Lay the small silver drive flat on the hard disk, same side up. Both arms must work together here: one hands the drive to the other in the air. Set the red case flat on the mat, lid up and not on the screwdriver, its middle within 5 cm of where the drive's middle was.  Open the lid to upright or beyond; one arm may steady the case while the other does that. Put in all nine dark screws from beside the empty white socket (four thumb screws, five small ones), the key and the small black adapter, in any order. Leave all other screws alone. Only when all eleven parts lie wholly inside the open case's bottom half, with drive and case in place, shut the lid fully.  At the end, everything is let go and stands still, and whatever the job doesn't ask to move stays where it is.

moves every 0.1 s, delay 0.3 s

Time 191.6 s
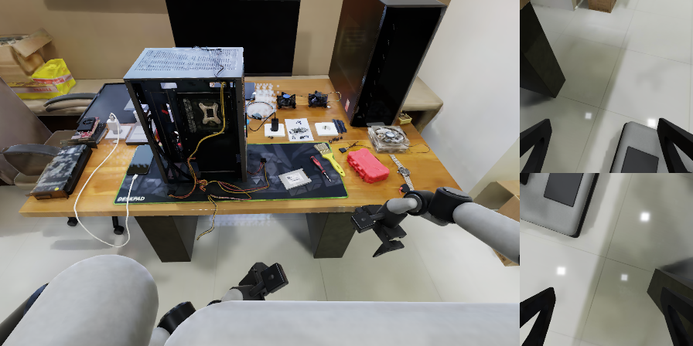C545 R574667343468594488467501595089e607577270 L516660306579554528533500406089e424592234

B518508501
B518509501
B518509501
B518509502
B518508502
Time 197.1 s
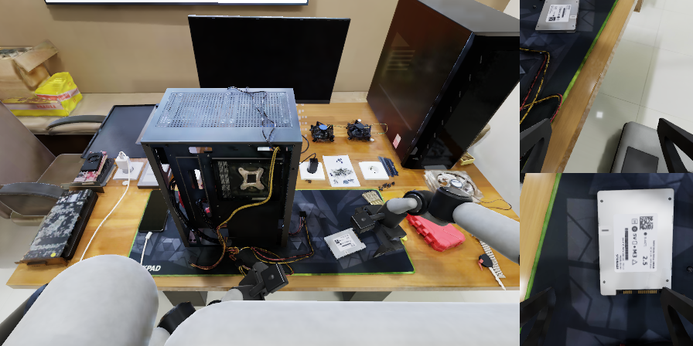C546 R576664348469594488466501594089e610574276 L519658310579554529535500406089e428589237

B518508502
B518508502
B513506501
B509504500
B505503500
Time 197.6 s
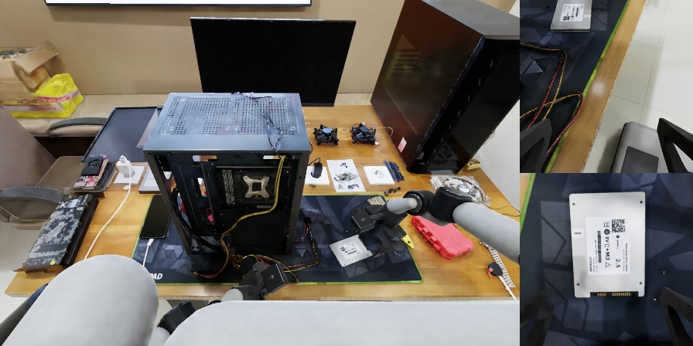C546 R577665345469594488466501594089e612575273 L520658307579554529535500406089e429590234

hold
hold
hold
hold
R501502498
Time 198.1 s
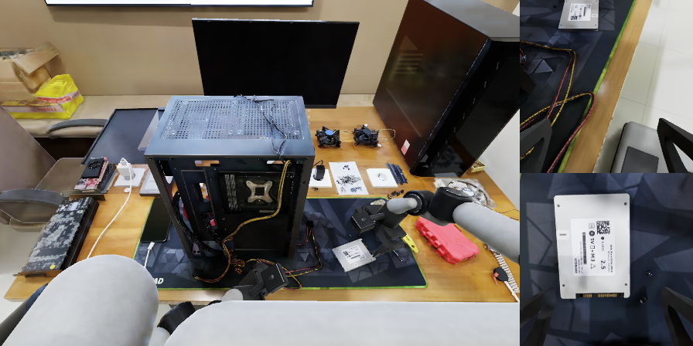C546 R574664341468594488467501594089e607574269 L516657304579554529534500406089e425589232

R502504495500499501500
R502505494
R503507493500499500500
R504507493
R504505495
R504506496
R502507497
R502507497
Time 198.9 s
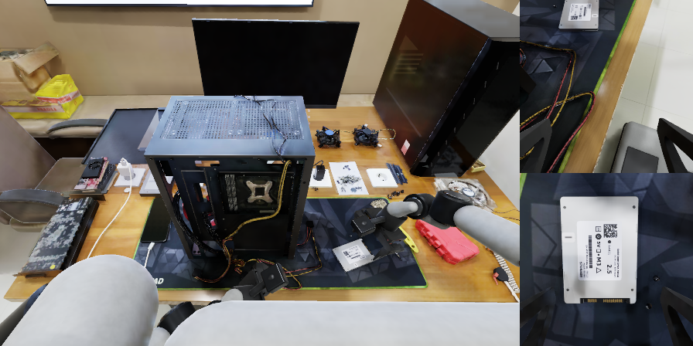C546 R574665339468594487465501594089e607575268 L516657304579554529534500406089e425589232

R501507498
R500508500
R500506500
R499505500
R500505501
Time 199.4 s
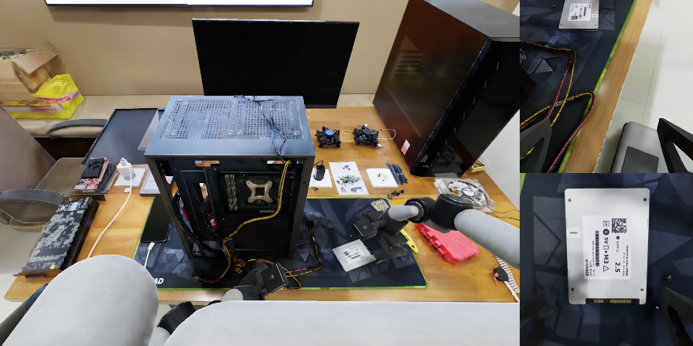C546 R575668338469594487465501594089e607575268 L516657304579554529534500406089e425589232

R500505501
R501505500
R500505501
R501506500
R500500500
